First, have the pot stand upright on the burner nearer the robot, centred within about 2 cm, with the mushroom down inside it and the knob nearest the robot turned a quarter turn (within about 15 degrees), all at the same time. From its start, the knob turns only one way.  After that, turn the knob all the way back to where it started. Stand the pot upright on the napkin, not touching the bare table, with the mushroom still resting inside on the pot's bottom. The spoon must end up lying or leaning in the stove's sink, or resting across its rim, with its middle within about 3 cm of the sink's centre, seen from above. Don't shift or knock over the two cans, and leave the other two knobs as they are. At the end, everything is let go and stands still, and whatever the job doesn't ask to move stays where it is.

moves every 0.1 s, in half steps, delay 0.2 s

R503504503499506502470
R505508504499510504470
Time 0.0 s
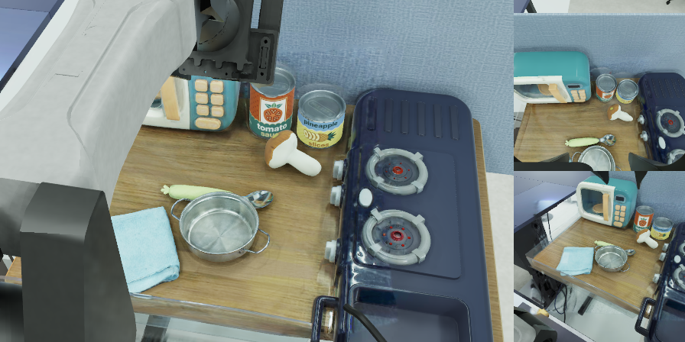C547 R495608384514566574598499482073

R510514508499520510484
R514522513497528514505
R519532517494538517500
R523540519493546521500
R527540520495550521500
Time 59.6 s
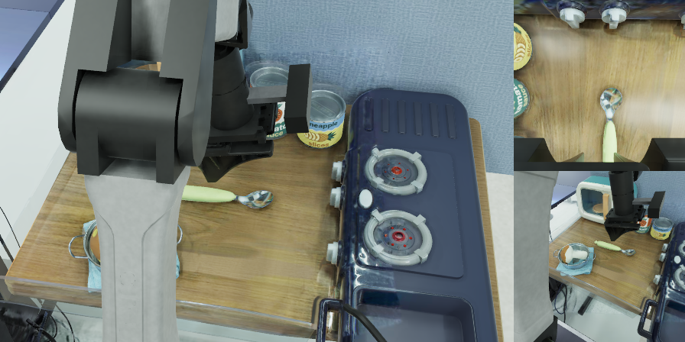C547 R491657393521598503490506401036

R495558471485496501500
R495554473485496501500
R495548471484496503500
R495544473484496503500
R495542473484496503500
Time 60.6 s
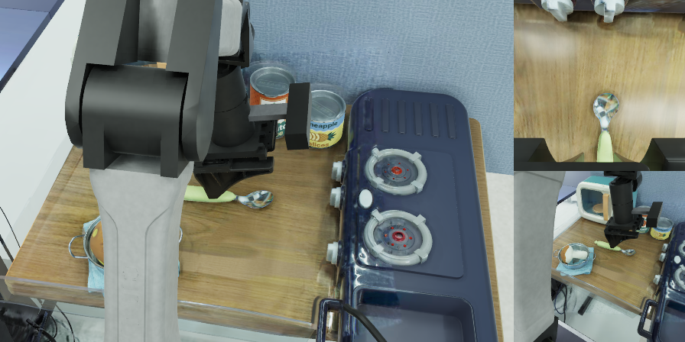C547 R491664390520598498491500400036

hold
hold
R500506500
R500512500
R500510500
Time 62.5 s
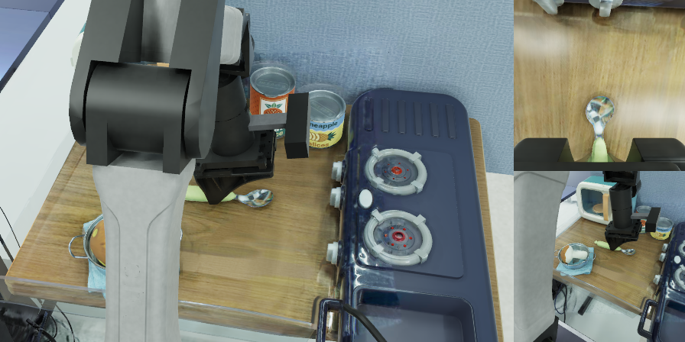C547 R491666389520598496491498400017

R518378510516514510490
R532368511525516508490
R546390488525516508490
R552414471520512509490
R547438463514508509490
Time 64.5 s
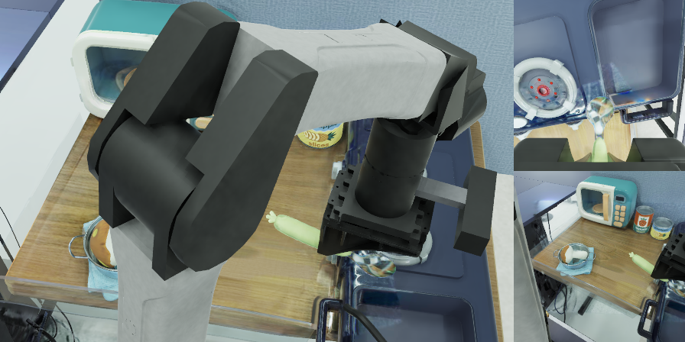C547 R525645352495600498468497405017

R545470462509500499490
R547476468509498499490
R551484463508500503490
R550486464507502504490
R548506464506500502490
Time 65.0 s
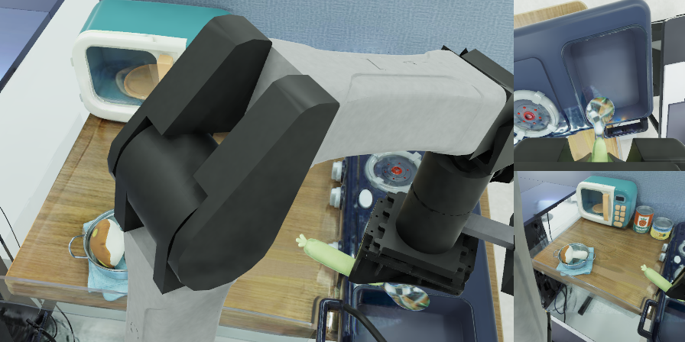C547 R533644341491600501464498407017

R539518473506498500490
R529514483
R520522490
R512526496
R506530496
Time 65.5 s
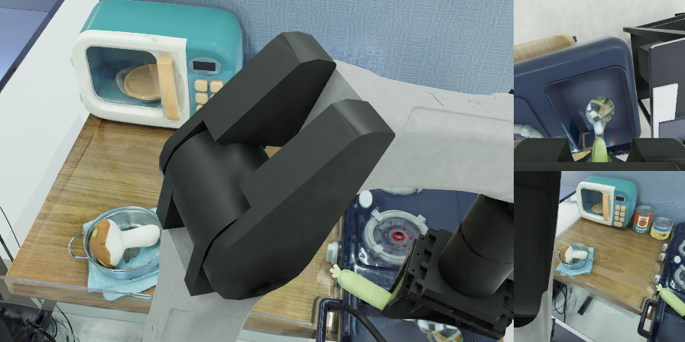C547 R540648334489599503462499407017

R502526494
R503518497
R504514499
R504512499
R504514499
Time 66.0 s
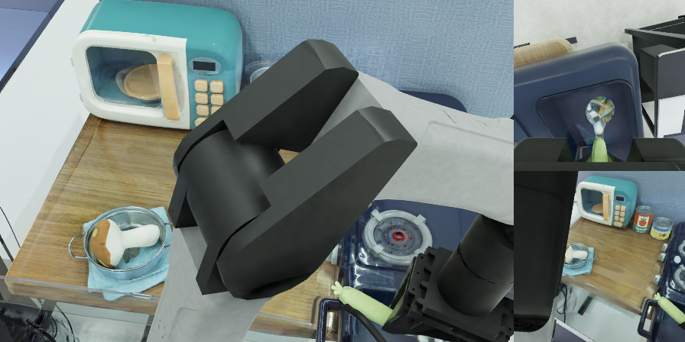C547 R540654334489599503463499407017

R504514499
R504514501
R504506501
hold
R504498501
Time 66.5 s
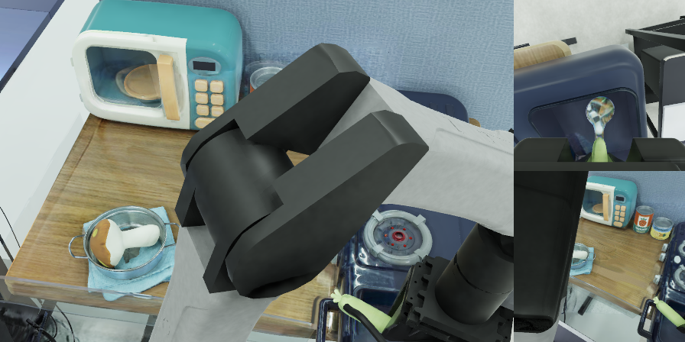C547 R540658334488599503463499407017

R504498501
R504496501
R504496501
R504496501
R504496501
R504496501
R504498501
R504498501
R504498501
R504498501
R504498501
R504498501
R504498501
R504498501
R504498501
hold
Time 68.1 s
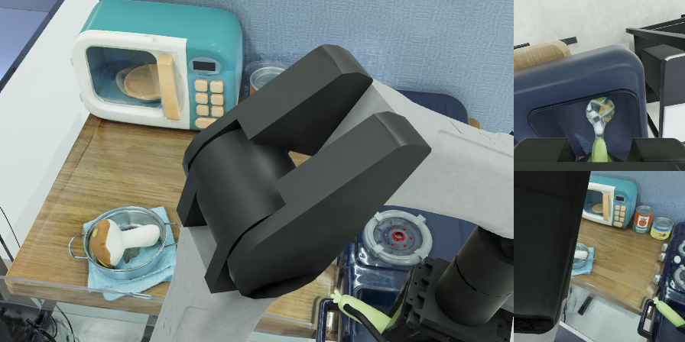C547 R541657334488599504463499407017

hold
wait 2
R498500499499500502525
R498500499499500502525
R500500500499500502522
hold
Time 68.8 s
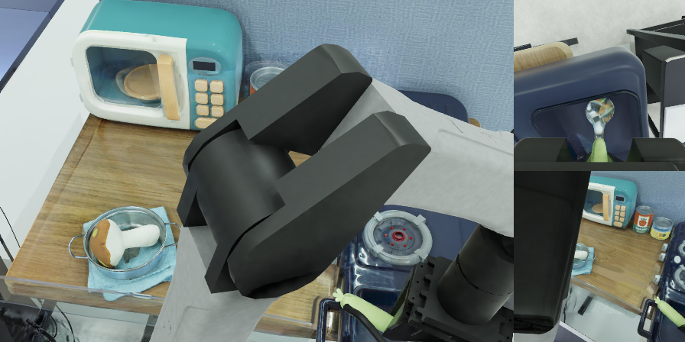C547 R541657334489599504463500407039

hold
hold
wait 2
R498488499
R502474501
R508454503
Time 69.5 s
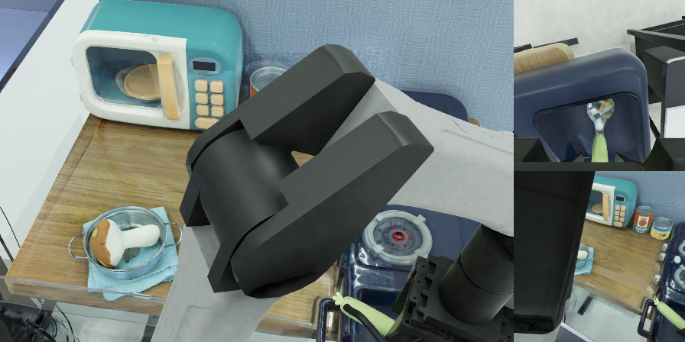C547 R541657334488599504463499407040

R511440506
R513434506
R514430507503500492500
R513434506503500492500
R512438508503500492500
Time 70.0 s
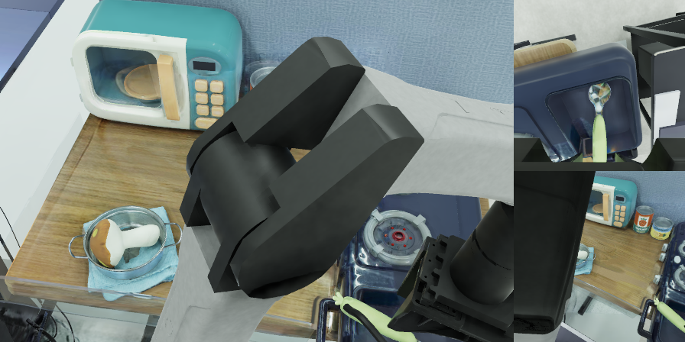C547 R542646334486599503463497407040

R507458504503500492500
R505476504503500492500
R499486502
R497488501
R497488501
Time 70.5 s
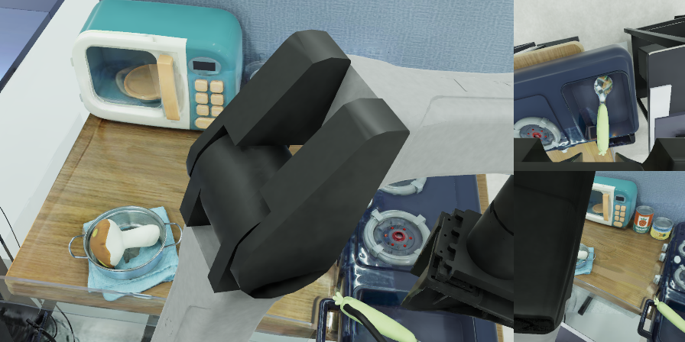C547 R544640335487599503463498407040

R497488501
R497488501
R497492501
hold
hold
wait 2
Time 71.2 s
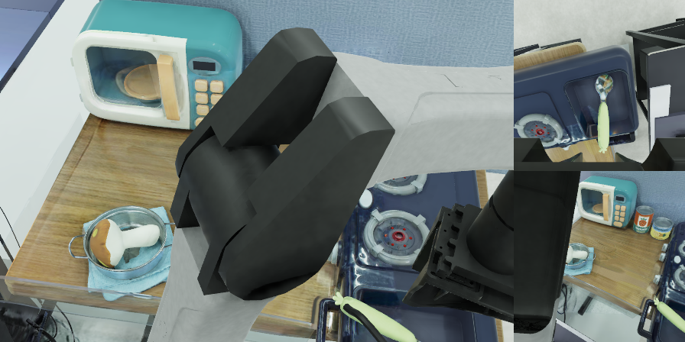C547 R544638335489599504463500407040

hold
hold
hold
hold
hold
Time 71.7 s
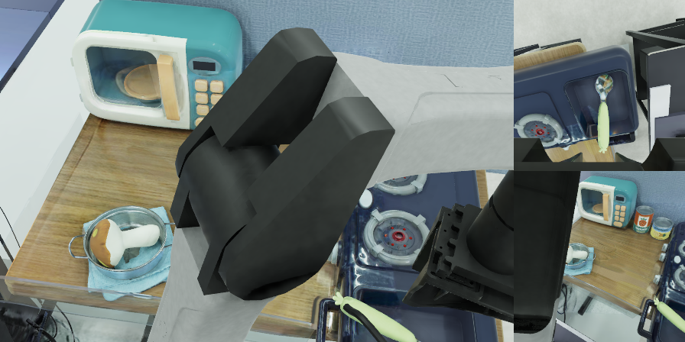C547 R544638335489599504463500407040

hold
hold
hold
hold
hold
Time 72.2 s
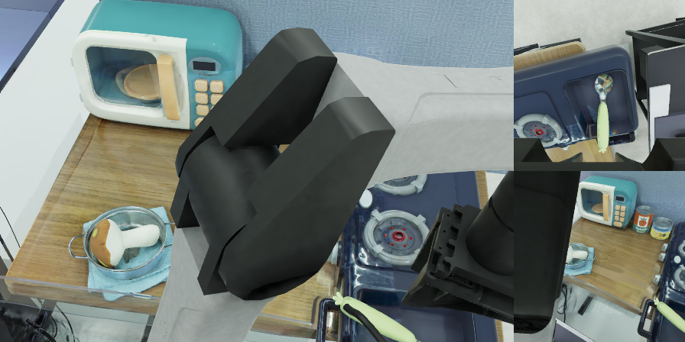C547 R544639335489599504463500407040

done
